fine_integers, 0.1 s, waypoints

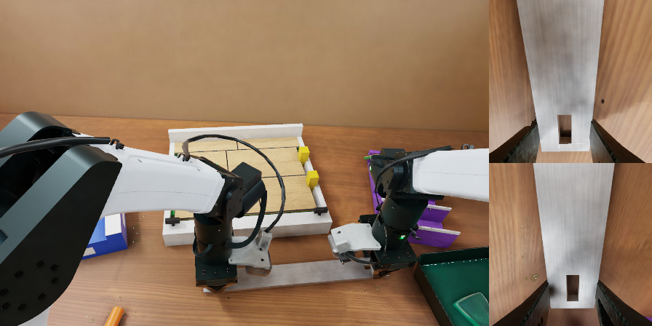R 312 -245 19, -4 -1 -100, 99 14 -4, 42. L 271 52 17, -4 -1 -100, -99 -13 4, 42. Camera -19 8 590, 72 0 -69, 3 -100 3
31216,-24474,1874,-20460,-23513,444,4206,27061,5196,1749,23381,-20478,-401,4196

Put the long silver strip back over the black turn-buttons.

32054,-24434,8543,-20637,-23774,97,3116,27841,5227,8489,23684,-20598,-18,3070
